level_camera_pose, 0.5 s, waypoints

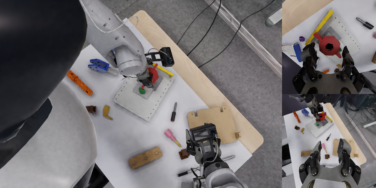R 176 880 121, -22 52 82, 97 0 26, 54. L 28 1016 351, 28 96 8, 25 1 -97, 81. Camera 1115, 0 96 26, 100 0 0
R544720280478552582597500526054 L507754338528596508525501403081

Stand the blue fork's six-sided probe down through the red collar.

L496746341525597507564489424067
